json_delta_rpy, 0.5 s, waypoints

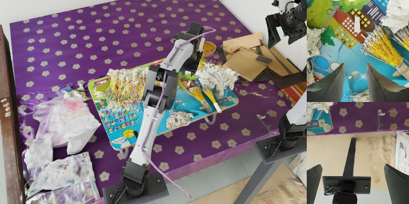R 274 -354 302, 43 2 -90, 0 -100 -2, 87. L 399 -47 114, 36 -30 -88, -64 -77 0, 29. Camera -376 360 977, 60 -19 -78, -30 -95 0

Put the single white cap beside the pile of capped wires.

{"right": {"position": {"x": 0.0, "y": 0.0, "z": 0.1}}, "left": {"position": {"x": -11.5, "y": 9.9, "z": 7.9}, "rotation": {"roll": 0.5, "pitch": 0.7, "yaw": 0.0}}}
